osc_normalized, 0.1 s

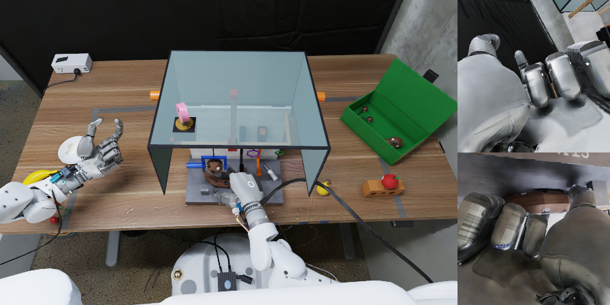R 410 36 46, 38 47 -80, -90 39 -21, 40, tips -65 -140 231, -63 -189 231, -28 -145 132, -7 -147 129, 13 -153 122. L 525 322 240, 30 -47 83, 24 -81 -54, 30, tips -67 148 218, -68 187 219, -33 152 123, -12 153 120, 8 160 113. Camera 33 31 868, 51 -3 -86, -7 -100 0

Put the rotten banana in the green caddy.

[0.004, 0.003, -0.005, 0.000, 0.000, 0.000, 0.11, 0.000, 0.000, 0.000, 0.000, 0.000, 0.000, 0.000, 0.000, 0.000, 0.000, 0.000, 0.000, 0.000, 0.000, 0.000, 0.000, 0.000, 0.000, 0.000, 0.000, 0.000, 0.35, 0.000, 0.000, 0.000, 0.000, 0.000, 0.000, 0.000, 0.000, 0.000, 0.000, 0.000, 0.000, 0.000, 0.000, 0.000]
